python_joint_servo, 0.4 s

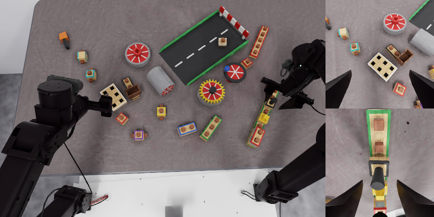R joints -15 111 84 -77 -4 16, 293 -373 62, -23 13 -96, -54 -84 2, 53. L joints -15 62 55 -38 -1 0, 308 230 190, 67 -16 -72, -23 -97 0, 91. Camera 76 32 765, 30 -1 -95, -5 -100 0
right.servo_j([-0.268, 1.944, 1.464, -1.339, -0.068, 0.287])
right.gripper.move(0.053)
left.servo_j([-0.254, 1.085, 0.954, -0.661, -0.022, -0.006])
left.gripper.move(0.091)

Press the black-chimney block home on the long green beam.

right.servo_j([-0.263, 1.950, 1.406, -1.260, -0.069, 0.304])
